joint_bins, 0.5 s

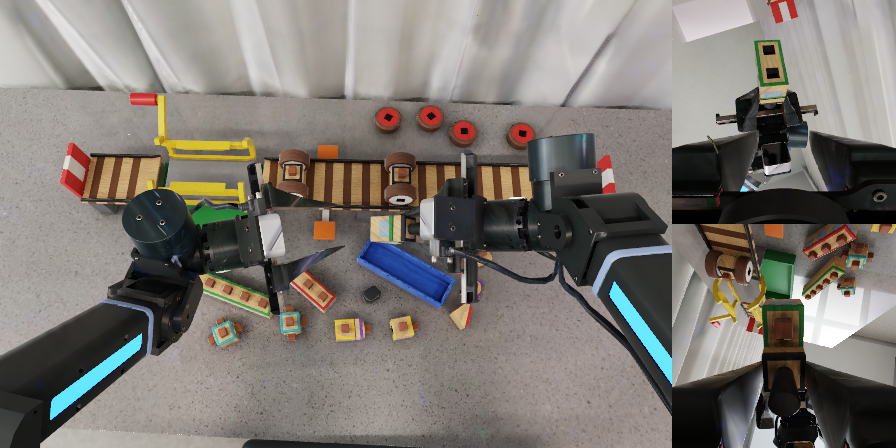R joints 4 96 63 -34 -54 -78, 343 -84 271, 17 82 -55, -97 4 -23, 31. L joints -13 101 41 50 66 29, 337 12 301, 18 -98 -7, 94 15 31, 47. Camera 150 3 845, 33 1 -94, -1 -100 -1

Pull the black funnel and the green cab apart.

117 135 143 100 106 90 0 120 143 141 127 134 133 141
